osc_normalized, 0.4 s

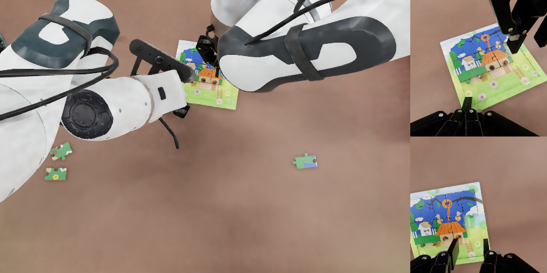R 417 -70 55, -2 3 -100, -28 -96 -2, 38. L 386 46 20, 49 -26 -83, -52 -86 -3, 0. Camera -4 -24 866, 33 0 -94, 3 -100 1

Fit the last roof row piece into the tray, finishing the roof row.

[-0.362, -0.358, -0.018, -0.018, -0.006, -0.632, 0.15, 0.000, 0.000, 0.000, 0.000, 0.000, 0.000, 1.00]
